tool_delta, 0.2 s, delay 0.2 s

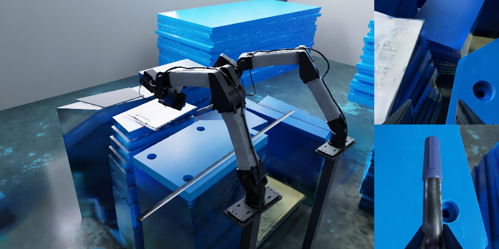R 110 595 1198, -56 66 -49, -67 -3 74, 14. L -32 567 1174, 32 60 74, 88 10 -46, 37. Camera 1401, 0 49 87, 100 0 0

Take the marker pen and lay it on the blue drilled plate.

R539453590474496532495 L442395516542493451485
